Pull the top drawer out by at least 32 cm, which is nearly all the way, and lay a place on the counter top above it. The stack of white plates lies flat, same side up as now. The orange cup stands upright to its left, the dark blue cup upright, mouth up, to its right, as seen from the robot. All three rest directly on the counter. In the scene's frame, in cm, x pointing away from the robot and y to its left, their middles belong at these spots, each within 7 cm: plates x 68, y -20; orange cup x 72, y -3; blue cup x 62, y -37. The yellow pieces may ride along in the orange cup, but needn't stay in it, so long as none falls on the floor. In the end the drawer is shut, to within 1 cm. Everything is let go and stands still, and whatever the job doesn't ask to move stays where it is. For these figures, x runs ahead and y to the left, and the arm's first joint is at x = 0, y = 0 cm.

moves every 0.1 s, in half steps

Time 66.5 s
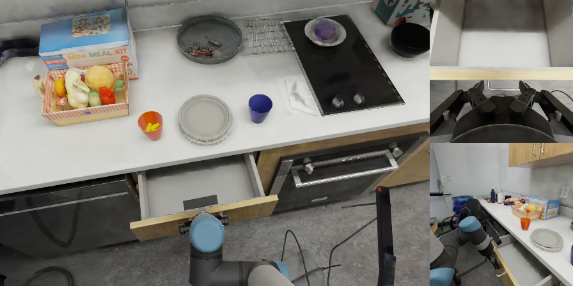C560 R491745323493592538598499519085

R496502537509500503500
R496502537509500503500
R498500536509500502500
R498500536511500501500
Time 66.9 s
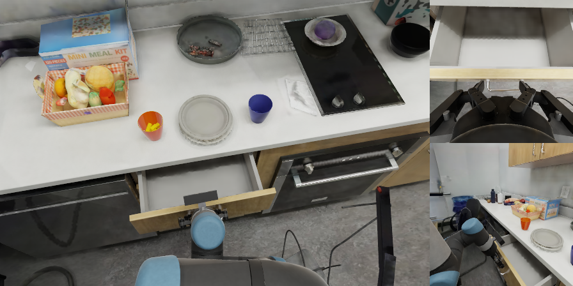C560 R491746328492590542598500519085

R496500537511500501500
R496502537509500502500
R496502537509500502500
R496502537509500503500
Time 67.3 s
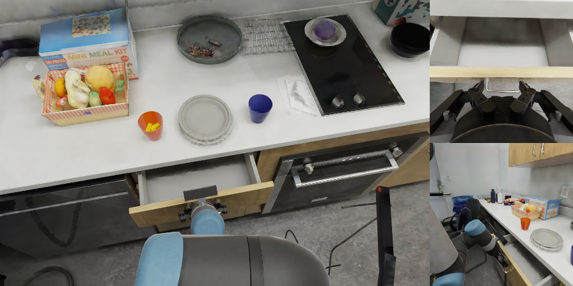C560 R490746335491588548598500519085

R496502537511500503500
R496502537509500503500
R498502534509500502500
R498500534509500502500
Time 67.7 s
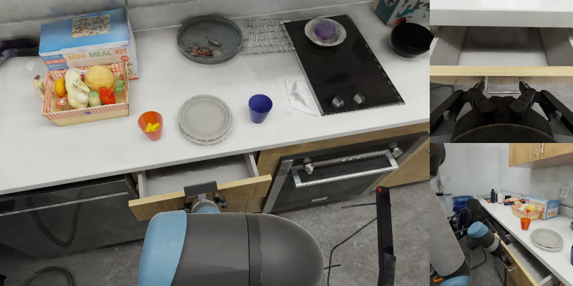C560 R489747341490585552598500519085

R496500537509500502500
R497500538507500502500
R494502537507500502500
R496502535507500502500
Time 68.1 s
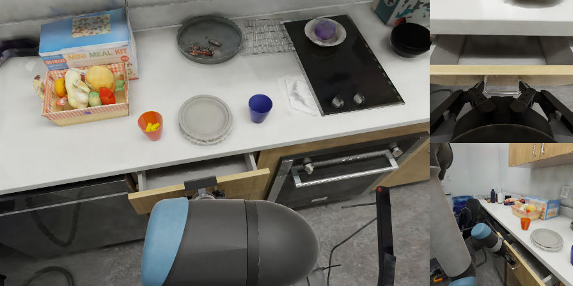C560 R489747347489582556598500518085

R496502535509500502500
R496500535
R494498535
R494498535
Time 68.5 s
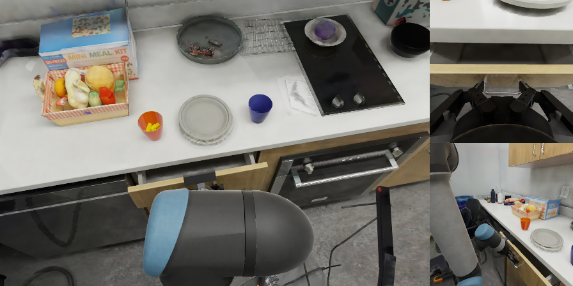C560 R488747353489580558598500518085

R494500535
R494500535
R495500533502500499500
R495500533
